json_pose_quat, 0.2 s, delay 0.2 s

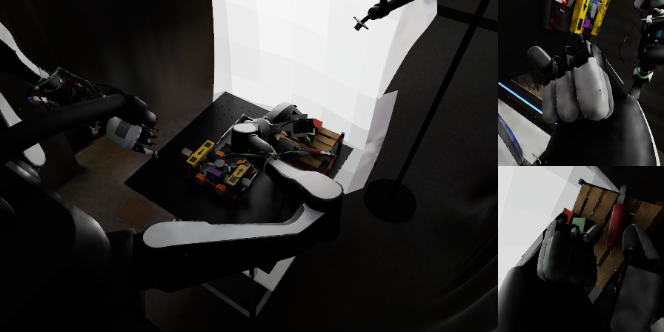R 524 -180 126, 18 -46 -87, -94 -35 -1, 30, tips 36 99 70, 38 44 75, 23 74 6, 39 72 -7, 54 70 -19. L 316 211 78, -10 -18 -98, -1 -98 18, 32, tips 35 -103 74, 36 -45 77, 19 -74 13, 34 -73 -1, 49 -73 -14. Camera -164 -429 899, 55 34 -77, 53 -85 0
{"right": {"position": [0.524, -0.180, 0.126], "rotation": [0.144, 0.793, -0.552, 0.212], "gripper": 0.030, "thumb": [0.036, 0.099, 0.070], "index": [0.038, 0.044, 0.075], "middle": [0.023, 0.074, 0.006], "ring": [0.039, 0.072, -0.007], "little": [0.054, 0.070, -0.019]}, "left": {"position": [0.316, 0.211, 0.078], "rotation": [0.091, 0.995, -0.008, -0.049], "gripper": 0.032, "thumb": [0.035, -0.103, 0.074], "index": [0.036, -0.045, 0.077], "middle": [0.019, -0.074, 0.013], "ring": [0.034, -0.073, -0.001], "little": [0.049, -0.073, -0.014]}}

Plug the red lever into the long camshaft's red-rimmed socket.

{"right": {"position": [0.523, -0.170, 0.109], "rotation": [0.141, 0.804, -0.541, 0.202], "gripper": 0.036, "thumb": [0.036, 0.098, 0.070]}, "left": {"rotation": [0.090, 0.995, -0.008, -0.049], "gripper": 0.037, "thumb": [0.035, -0.102, 0.074], "little": [0.048, -0.073, -0.014]}}
